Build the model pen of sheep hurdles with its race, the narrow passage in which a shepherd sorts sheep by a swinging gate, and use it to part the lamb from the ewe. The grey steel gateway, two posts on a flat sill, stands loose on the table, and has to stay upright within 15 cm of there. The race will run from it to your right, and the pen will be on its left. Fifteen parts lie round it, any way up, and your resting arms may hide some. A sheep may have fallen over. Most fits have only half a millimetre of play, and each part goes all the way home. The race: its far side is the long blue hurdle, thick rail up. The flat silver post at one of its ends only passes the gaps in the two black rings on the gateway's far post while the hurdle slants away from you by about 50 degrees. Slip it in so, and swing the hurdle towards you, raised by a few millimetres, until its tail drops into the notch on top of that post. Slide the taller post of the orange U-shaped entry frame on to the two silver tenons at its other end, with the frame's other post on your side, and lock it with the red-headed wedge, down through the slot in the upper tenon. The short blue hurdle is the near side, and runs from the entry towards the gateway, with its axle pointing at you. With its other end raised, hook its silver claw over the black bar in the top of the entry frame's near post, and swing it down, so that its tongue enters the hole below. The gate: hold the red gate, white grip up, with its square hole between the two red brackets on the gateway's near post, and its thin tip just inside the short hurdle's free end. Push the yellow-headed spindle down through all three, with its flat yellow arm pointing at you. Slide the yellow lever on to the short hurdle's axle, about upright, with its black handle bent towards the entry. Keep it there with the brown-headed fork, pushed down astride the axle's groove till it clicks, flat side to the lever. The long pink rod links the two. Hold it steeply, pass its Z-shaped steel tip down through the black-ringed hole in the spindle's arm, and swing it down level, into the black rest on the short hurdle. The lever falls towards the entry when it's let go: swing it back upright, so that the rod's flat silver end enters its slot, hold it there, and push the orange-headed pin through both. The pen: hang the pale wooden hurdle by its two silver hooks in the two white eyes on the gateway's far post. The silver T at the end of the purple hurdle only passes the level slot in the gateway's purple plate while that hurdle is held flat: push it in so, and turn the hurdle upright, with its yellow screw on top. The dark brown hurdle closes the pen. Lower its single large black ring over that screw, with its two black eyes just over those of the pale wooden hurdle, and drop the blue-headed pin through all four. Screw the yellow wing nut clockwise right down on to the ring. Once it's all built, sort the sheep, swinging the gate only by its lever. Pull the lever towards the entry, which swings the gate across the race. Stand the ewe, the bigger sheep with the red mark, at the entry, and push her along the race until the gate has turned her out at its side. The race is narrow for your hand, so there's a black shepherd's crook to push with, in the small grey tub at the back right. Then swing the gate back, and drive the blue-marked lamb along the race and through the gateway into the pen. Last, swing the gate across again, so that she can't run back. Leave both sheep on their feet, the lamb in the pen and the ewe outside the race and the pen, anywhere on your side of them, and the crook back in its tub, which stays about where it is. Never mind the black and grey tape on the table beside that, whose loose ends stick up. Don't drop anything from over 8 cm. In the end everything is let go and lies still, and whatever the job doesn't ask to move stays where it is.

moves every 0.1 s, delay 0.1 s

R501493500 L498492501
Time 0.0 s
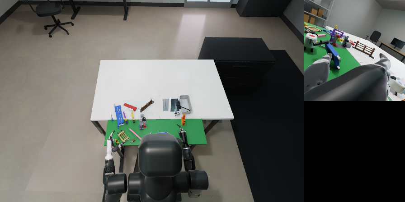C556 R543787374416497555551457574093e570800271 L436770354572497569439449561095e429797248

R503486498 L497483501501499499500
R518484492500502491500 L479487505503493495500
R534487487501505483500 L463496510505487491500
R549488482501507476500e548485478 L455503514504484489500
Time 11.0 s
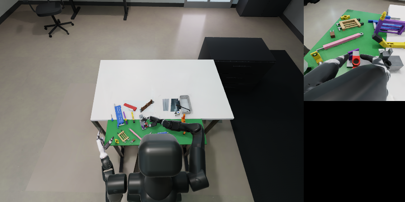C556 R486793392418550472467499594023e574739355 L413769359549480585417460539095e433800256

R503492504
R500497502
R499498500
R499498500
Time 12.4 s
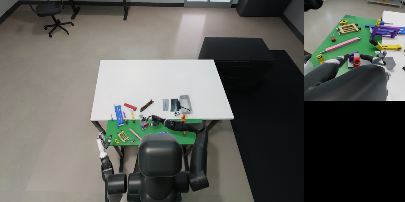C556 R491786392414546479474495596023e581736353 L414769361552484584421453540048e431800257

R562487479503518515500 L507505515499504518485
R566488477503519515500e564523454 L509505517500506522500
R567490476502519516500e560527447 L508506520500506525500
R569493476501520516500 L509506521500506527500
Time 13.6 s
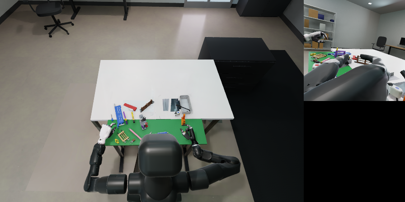C556 R556768373414483548550484585023e626755303 L424779381554544572503414551026e400784277

R572506469501524519500 L507501523501506529500
R578508467501526520500 L508500522501507528500
R575510467501525519500 L508501522501506527500
R566512469500523517500 L507501523501505527500e485468532
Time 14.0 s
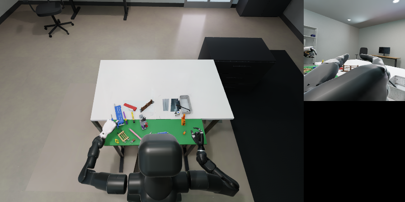C556 R579764365434462565572494569023e619771271 L428782390537565567544425549026e391774289

R545512477499516512500 L509501523501506527500e485464534
R528510484500510508500e472516473 L508500522501507530500
R515505492501505504500e477514484 L507497524502506529500
R506505496500503502500 L510497525502506527500
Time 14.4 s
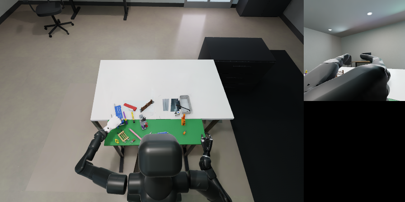C556 R595766358454453575584505555023e608779255 L431786397514576564573448545026e388763301

R501505498 L512499524501506526500e502470536
R500503498 L513499523501507526500e504468537
R500502499e481511493 L511497521502506524500
R500502499e477514493 L508493521503505520500
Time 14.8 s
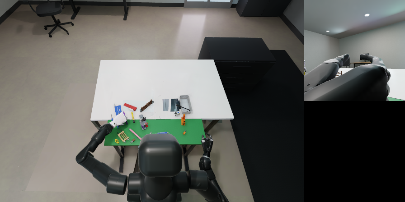C556 R596767358455452575584506554023e604782253 L435789405491577563590479538026e389755313

R502501498 L510497516501505516500e508479525
L511502511500504514500e507478523
Re481510496 L505502511501502508500
Re475513496 L502503512502501503500
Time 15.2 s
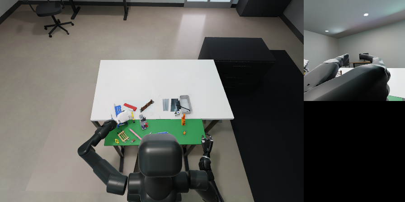C556 R596768358456453576584506553023e599785252 L438790410478574564594499533026e392748321

L500505507
L501505501e501495504
L501502499e499494502
hold
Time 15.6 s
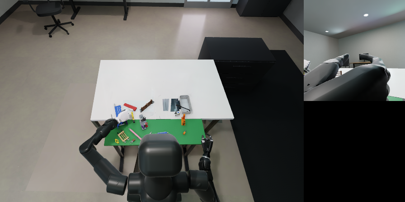C556 R596768358457452576585507553023e595787251 L438791412477573565594501533026e394747324

L499498501
hold
hold
hold
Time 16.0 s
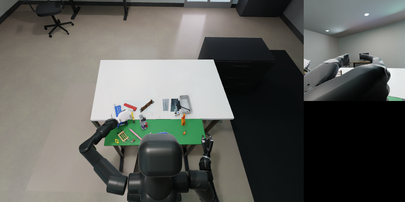C556 R596768358456452576585506553023e594787251 L438791412477572565594501533026e393747324

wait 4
L499503500
L498506501
L498509501
L499507500e500491505
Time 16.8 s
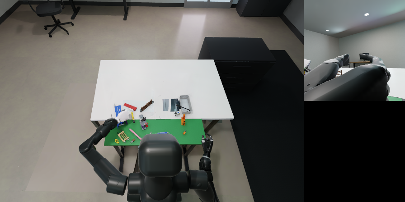C556 R596768358456452576585506553023e594788251 L437791413477572565594500533026e393746324

L500508500e501489506
L499506502
L497502505
L499504503
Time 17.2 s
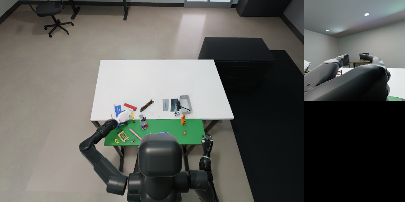C556 R596768358456452576585506553023e594788251 L437794413477573565594500533026e394744325

L500508502e503496505
L501508502e504495506
L500507502
L501504504
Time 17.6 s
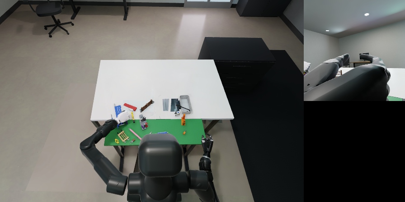C556 R596768358456452576585506553023e594788251 L436797413477573565594501533026e394744326

L501506503
L502505501499501500476
L501504500499501500476
L500502499499500501495
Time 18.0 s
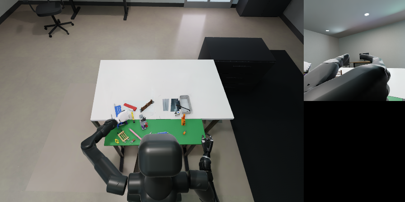C556 R596768358456452576585506553023e594788251 L436798415478572565594499533011e395744327

L501502499499500501495
L501502499500501501495
L500502499
L501502499
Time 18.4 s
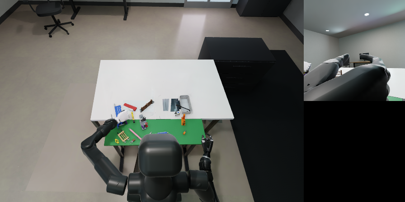C556 R596768358456452576585506553024e594788251 L436798415477572565594500533011e396744328

L501502499
L501502499
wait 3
L502500498499503500494
L503499497499506501494
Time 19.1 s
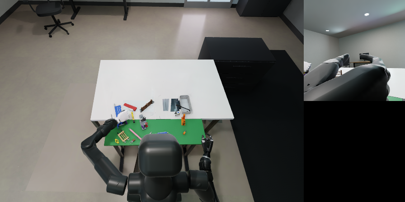C556 R596768358456452576585506553024e594788251 L436798415478572565595500532011e396744328

L505499496499509501494
L506499496500510500494
L506499496500511499494
L506499496500510500494e504487508
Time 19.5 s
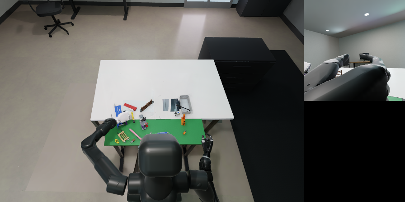C556 R596768358456452576585506553024e594788251 L439798413486572568598501520011e396742329

L505499497499510500494e505486510
L505499497499511501494
L505499498500510500494
L507499498500510500494
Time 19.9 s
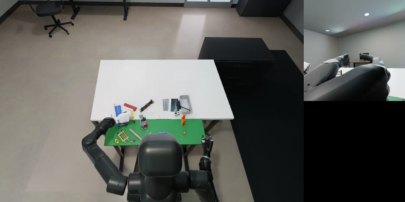C556 R596768358456452576585506553024e594788251 L440798412496573569600501505011e398739331

L506501498500508500494e507493508
L504502499500506500494e507493508
L502502499
L502501500
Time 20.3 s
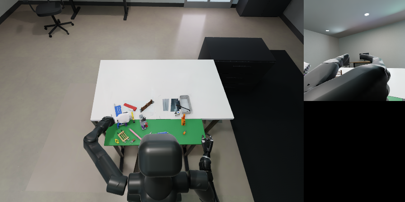C556 R596768358456452576585506553024e594788251 L442798411503572569600501495011e400737334

hold
L501501499
L501501499
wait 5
L501501499500500500519
L501501499500500500519
L501501499500500500511
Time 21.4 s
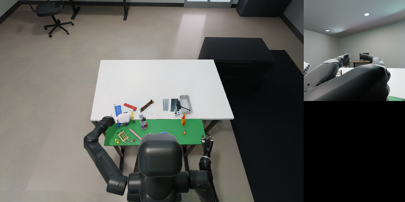C556 R596768358456452576585506553024e594788251 L443798411503572569600501494014e400737334

L499498502
L498496503
L499496503
L498497502
L498491498
L498484494499499500500
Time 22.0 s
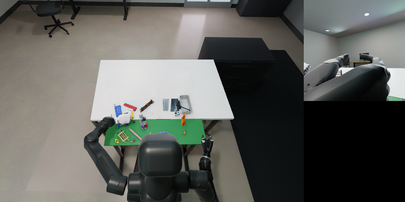C556 R596768358456452576585506553024e594788251 L443799410503573568600501494019e400737334

L498478492
L497476493
L497484496
L497492500e498489500
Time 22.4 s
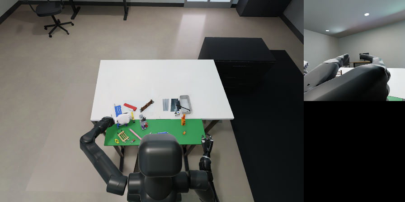C556 R596768358456452576585506553024e594788251 L443793407503574568600501495019e396733332

L499497501e501493502
L500497501
L501497501
hold
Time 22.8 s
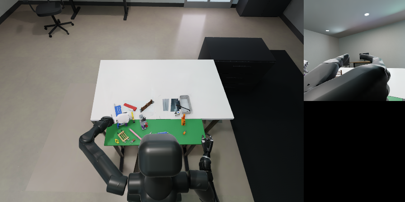C556 R596768358456452576585506553024e594788251 L442792407502574568600501495019e396730332

hold
L494494504500497499540
L488489508500493499540
L475493513499488500526
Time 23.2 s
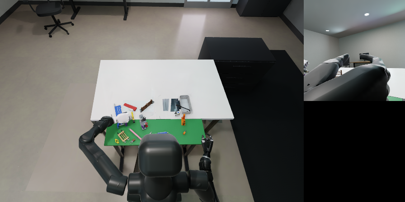C556 R596768358456452576585506553024e594788251 L441791408502574567600500497046e396730331

L467500516498484500509
L474503511498488500505
L478509510498490500500e503499503
L478515510498489500500e506502505
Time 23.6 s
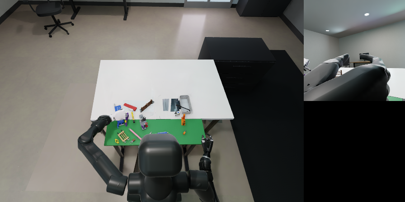C556 R596768358456452576585506553024e594788251 L432789413491575566599499514061e395730331

L479515511499490502500
L489510507499494501500
L493511504499496500500
L494513503499496499500
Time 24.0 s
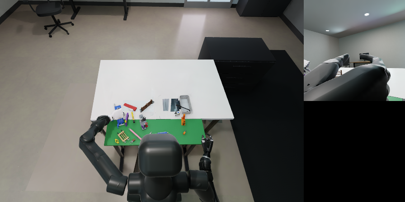C556 R596768358456452576585506553024e594788251 L426793416484576563597500525061e396731332

L493514503499496499500
L495513502499497500500
L498508501
L499507501e505500505
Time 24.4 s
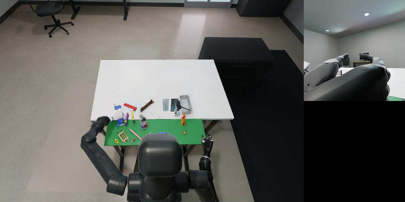C556 R596768358456452576585506553024e594788251 L423797417481576562596500529061e398733333

L499508501e507500506
L498509501
L500507502499501501500
L500505502
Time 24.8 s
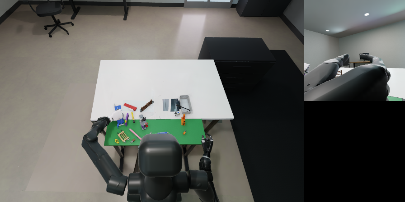C556 R596768358456452576585506553024e594788251 L422800418481577562596500529061e399734334

L500504500
L501503499
L500502499
L500502499
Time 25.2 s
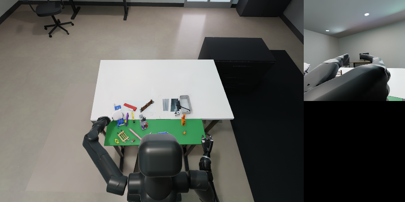C556 R596768358456452576585506553024e594788251 L423800418481577562596500529061e400735335

L500502499
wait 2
L500503501
L500506501
L500508501
L500509501
L499509502
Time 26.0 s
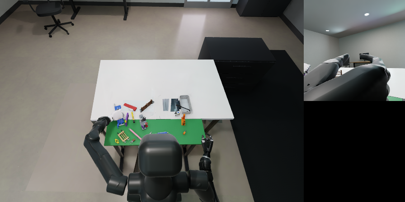C556 R596768358456452576585506553024e594788251 L422802419481576562596500529061e402736336

L500508501
L501508501
L500508502
L500507501
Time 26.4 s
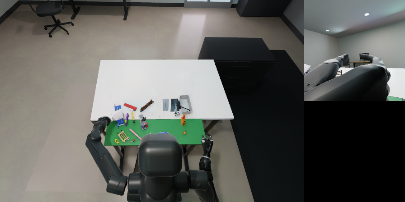C556 R596768358456452576585506553024e594788251 L422804420481576562596500529061e404738337

L500508501
L500509502e510505506
L500508502
L501506501
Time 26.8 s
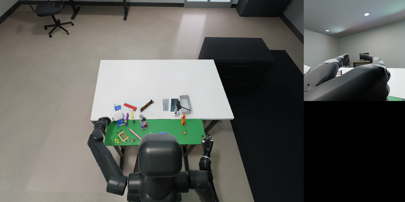C556 R596768358456452576585506553024e594788251 L422807420482577561596500529061e406740338

L502503501
L501503500
L501503500
L500503500
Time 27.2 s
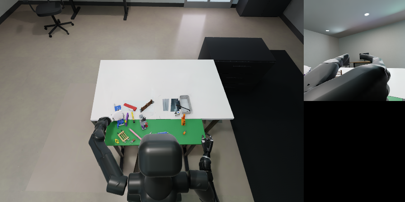C556 R596768358456452576585506553024e594788251 L422808421481577561596501529061e407741339

L500503499
L500503499
L500503499
L501503499
L501503499
L501502499
L500500500
L500500500
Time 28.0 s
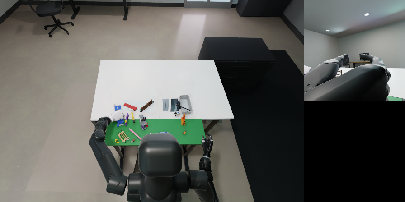C556 R596768358456452576585506553024e594788251 L422808421481577562596500529061e408742339

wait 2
L499499501
L498498501
L499498501501500500460
L499498501501500500460
L499498501500500500460
L499498501500500500460
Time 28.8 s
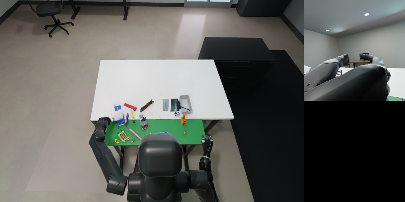C556 R596768358456452576585506553024e594788251 L422808421481576562596500529056e408742339

L500498501500500500460
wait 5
L499491500500499500490
L497483501
L496478495503498496490
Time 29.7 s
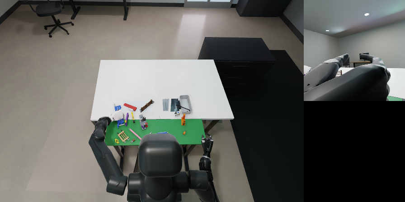C556 R596768358456452576585506553024e594788251 L422807421481577561596501529056e406740338

L494478491505496491490
L491478481506494485490
L490479475508493481490
L487481467508491478490
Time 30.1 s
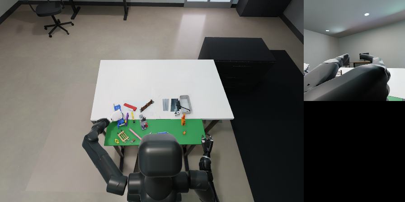C556 R596768358456452576585506553024e594788251 L423799416490575565593485532056e398736332

L485482463507490476490
L485483461507491476490
L485483461507491476490
L487484461507491476490
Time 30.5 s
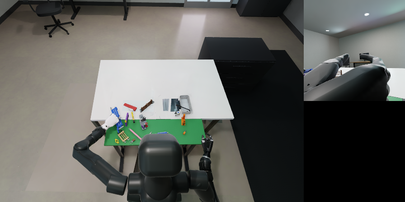C556 R596768358456452576585506553024e594788251 L421791404507568573579451538056e386738318

L488485461507491476490e480519455
L489486461507491476490e484523453
L488488460507490476490
L490491458505491476490
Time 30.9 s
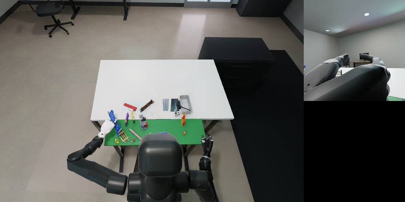C556 R596768358456452576585506553024e594788251 L420783393519555581556426537056e380743305

L494489459506492476490
L494487461506492476490e498530452
L493488462506491476490e504538444
L492493461505491476490
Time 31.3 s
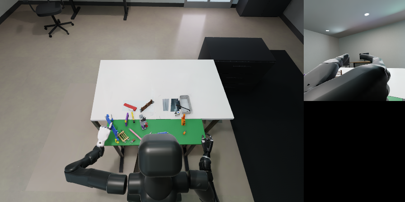C556 R596768358456452576585506553024e594788251 L417775379526538589525408532056e378750291

L493497461504492476490
L495496468503494481490
L497497474502495486490
L497496480503495488490e514520472
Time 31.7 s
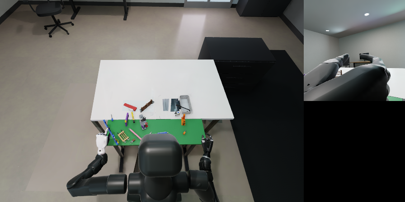C556 R596768358456452576585506553024e594788251 L416771365526522594492404525056e383764272

L496493483504495489490e515520474
L498496490502497493490
L499500495
hold
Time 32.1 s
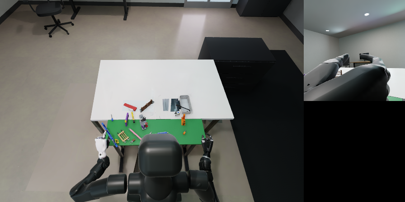C556 R596768358456452576585506553024e594788251 L415769361524516596479405521056e387770265

L499497500
L499497500
L499497500
L499498500
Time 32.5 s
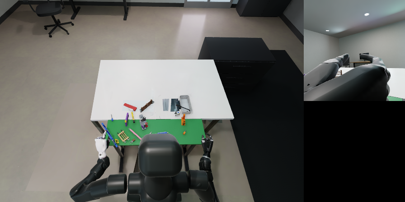C556 R596768358456452576585506553024e594788251 L415769360524516596478405521056e387770264

hold
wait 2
L507491504498500504490
L514482508496500507490
L522477510496501508490e500500505
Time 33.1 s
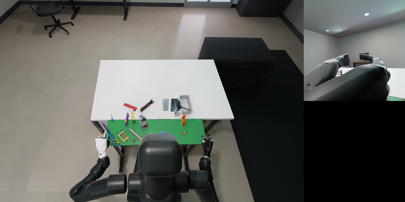C556 R596768358456452576585506553024e594788251 L415769361524518596480405523056e387770264

L525477511496502509490e515520497
L523481511496500507490
L520486510496499504490
L524491511495500505490
